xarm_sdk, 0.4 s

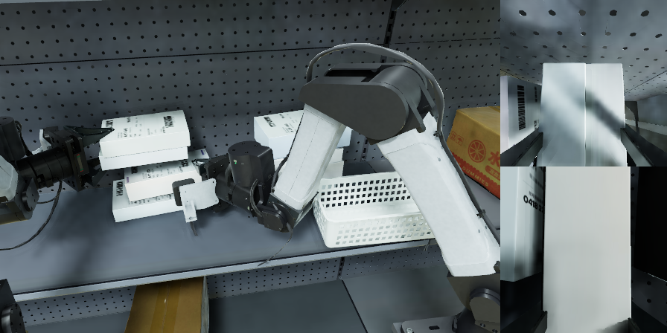R 390 72 65, 80 58 -17, 15 8 98, 40. L 379 236 148, 67 -74 -6, 6 -3 100, 53. Camera -251 40 503, 83 -10 -56, -12 -99 0
right.set_servo_cartesian([389.8, 71.8, 65.4, 99.9, -1.2, 125.8])
right.set_gripper_position(347)
left.set_servo_cartesian([378.6, 235.7, 148.4, 93.3, 1.3, 42.6])
left.set_gripper_position(463)

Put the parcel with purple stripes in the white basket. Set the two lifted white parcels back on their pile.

right.set_servo_cartesian([339.2, 59.2, 82.2, 101.7, -4.0, 124.7])
right.set_gripper_position(289)
left.set_servo_cartesian([377.2, 242.0, 146.4, 93.5, 1.7, 42.8])
left.set_gripper_position(412)
